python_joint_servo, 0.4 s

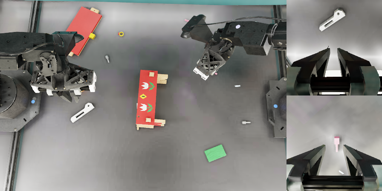R joints -25 4 35 0 51 15, 131 -184 44, 0 0 -100, 77 -63 0, 31. L joints 10 -18 40 164 -70 104, -12 223 137, -26 -2 -96, 4 -100 1, 12. Camera -173 14 812, 25 2 -97, 3 -100 -1
right.servo_j([-0.431, 0.061, 0.615, -0.003, 0.895, 0.255])
right.gripper.move(0.031)
left.servo_j([0.169, -0.314, 0.696, 2.863, -1.230, 1.807])
left.gripper.move(0.012)

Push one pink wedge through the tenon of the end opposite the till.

right.servo_j([-0.447, 0.083, 0.645, 0.001, 0.840, 0.230])
right.gripper.move(0.030)
left.gripper.move(0.013)
